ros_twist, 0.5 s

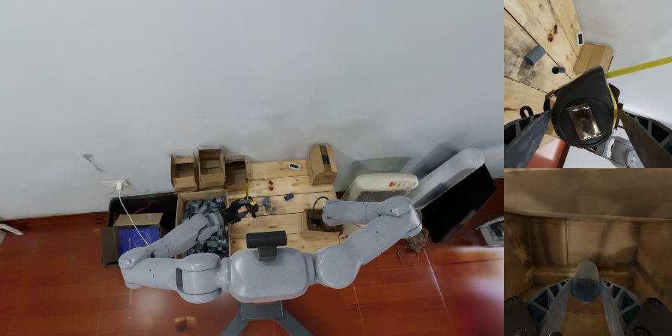R 257 -323 72, 2 0 -100, -13 -99 0, 27. L 342 36 201, 41 -86 -30, 34 -17 93, 72. Camera -115 48 1461, 47 -3 -88, -7 -100 -1

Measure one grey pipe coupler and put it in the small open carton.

right_twist: {linear: {x: 0.000, y: 0.000, z: -0.026}, angular: {x: 0.01, y: 0.00, z: 0.00}}
right_gripper: {position: 0.039}
left_twist: {linear: {x: 0.000, y: 0.000, z: 0.000}, angular: {x: 0.00, y: 0.00, z: 0.00}}
left_gripper: {position: 0.058}
